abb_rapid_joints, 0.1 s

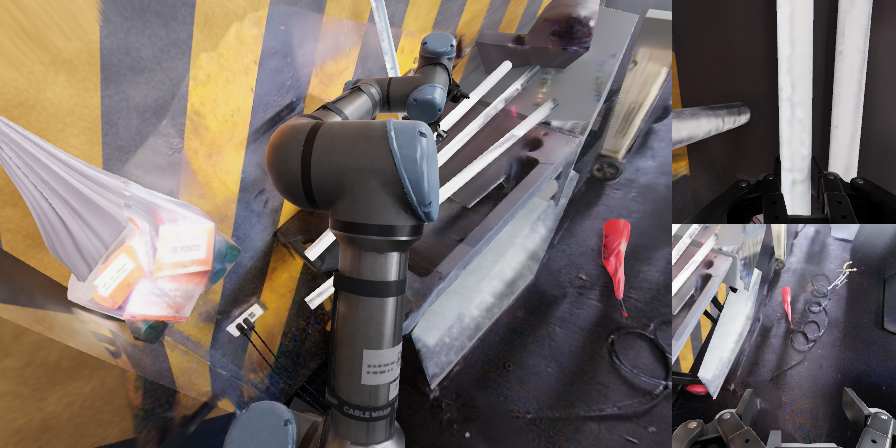R joints -72 -54 -113 -77 81 15, 376 -311 396, 46 -2 -89, 1 -100 3, 88. L joints -78 -137 -63 -64 101 28, 804 338 53, 5 20 -98, -26 -94 -20, 31. Camera 72 8 736, 44 48 -76, 49 -84 -24
T_ROB_R: MoveAbsJ [-71.6,-53.7,-112.9,-77.3,80.6,14.9], vmax, fine, tool0;
T_ROB_R: g_MoveTo 87.6;
T_ROB_L: MoveAbsJ [-77.7,-137.1,-63.4,-63.9,100.6,27.7], vmax, fine, tool0;
T_ROB_L: g_MoveTo 31.5;

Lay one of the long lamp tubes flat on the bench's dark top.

T_ROB_L: MoveAbsJ [-77.6,-138.7,-62.3,-64.0,101.0,27.8], vmax, fine, tool0;
T_ROB_L: g_MoveTo 0.5;
